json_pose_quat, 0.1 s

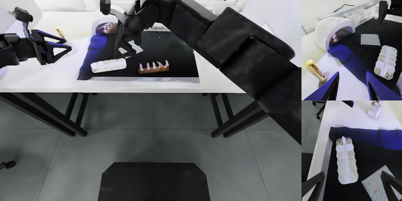R 617 142 81, -4 68 -73, 100 8 1, 98. L 617 326 83, 65 -66 -37, -73 -69 -4, 46. Base. Camera 219 24 390, 50 0 -86, 1 -100 1
{"right": {"position": [0.617, 0.142, 0.081], "rotation": [0.264, -0.630, -0.685, -0.253], "gripper": 0.098}, "left": {"position": [0.617, 0.326, 0.083], "rotation": [0.206, 0.756, -0.339, 0.521], "gripper": 0.046}, "base": [0.000, 0.000, 0.000]}

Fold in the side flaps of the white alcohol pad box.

{"right": {"position": [0.624, 0.113, 0.079], "rotation": [0.252, -0.667, -0.646, -0.273], "gripper": 0.100}, "left": {"position": [0.622, 0.351, 0.079], "rotation": [0.181, 0.759, -0.292, 0.554], "gripper": 0.048}}
